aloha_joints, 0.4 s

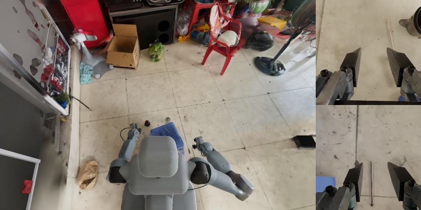R joints -90 33 18 105 56 -41 10, 299 -353 114, 33 9 -94, 22 -97 -2, 36. L joints 62 -73 -14 -87 -61 42 -41, 476 209 83, 45 -1 -89, 27 -95 15, 35. Camera -103 -7 1639, 49 0 -87, -1 -100 -1
[1.085, -1.277, -0.237, -1.515, -1.063, 0.741, -0.714, 0.35, -1.575, 0.582, 0.311, 1.839, 0.970, -0.709, 0.168, 0.35]

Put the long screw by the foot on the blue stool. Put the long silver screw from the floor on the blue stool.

[0.847, -1.299, -0.062, -1.306, -1.294, 0.744, -0.926, 0.35, -1.501, 0.545, 0.133, 1.789, 1.068, -0.718, 0.265, 0.35]
